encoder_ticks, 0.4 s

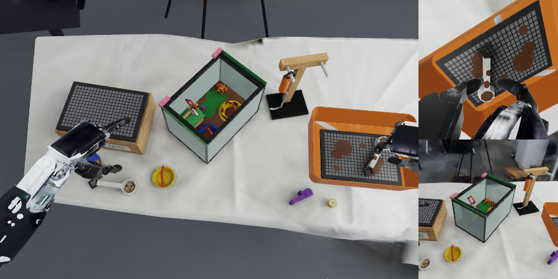R joints -56 -59 66 -47 65 -47 -19, 427 -395 65, 14 13 -98, 45 88 18, 24, tips 20 3 148, 13 50 146, 0 30 93, -13 21 91, -33 33 92. L joints -11 54 -15 -112 -29 11 -27, 369 199 119, 34 -73 -59, 77 -15 63, 93, tips 17 -30 146, 27 87 135, 28 31 78, 40 30 74, 52 31 72. Camera 143 -19 770, 37 5 -93, 12 -99 0
1413,1378,2797,1513,2785,1518,1828,24,20,3,148,13,50,146,0,30,93,-13,21,91,-33,33,92,1923,2660,1877,775,1720,2177,1739,93,17,-30,146,27,87,135,28,31,78,40,30,74,52,31,72

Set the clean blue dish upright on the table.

1411,1378,2798,1514,2785,1518,1827,30,20,3,148,13,50,146,0,30,93,-13,21,91,-33,33,92,1939,2730,1858,746,1645,2163,1732,88,17,-29,146,27,86,136,28,31,78,40,30,74,52,31,72
